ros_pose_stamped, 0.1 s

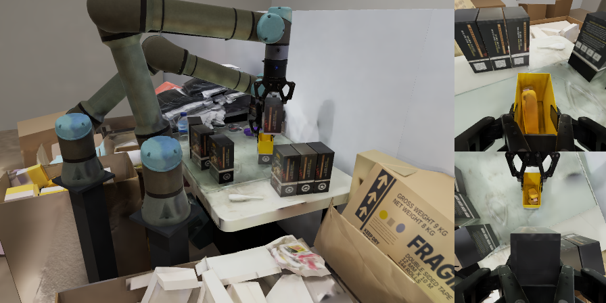R 389 -372 269, 0 0 -100, 52 -85 0, 59. L 537 -282 83, -61 -37 -70, -52 85 0, 54. Camera -596 -814 569, 77 49 -40, 54 -84 1
right_pose: {position: {x: 0.3893, y: -0.3722, z: 0.2692}, orientation: {x: -0.963, y: -0.271, z: -0.002, w: 0.000}}
right_gripper: {position: 0.0594}
left_pose: {position: {x: 0.5372, y: -0.2822, z: 0.0826}, orientation: {x: 0.249, y: -0.886, z: 0.105, w: 0.376}}
left_gripper: {position: 0.0539}

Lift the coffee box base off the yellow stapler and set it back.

right_pose: {position: {x: 0.3894, y: -0.3722, z: 0.2692}, orientation: {x: -0.963, y: -0.271, z: -0.001, w: 0.000}}
right_gripper: {position: 0.0187}
left_pose: {position: {x: 0.5371, y: -0.2819, z: 0.0886}, orientation: {x: 0.248, y: -0.887, z: 0.105, w: 0.374}}
left_gripper: {position: 0.0140}
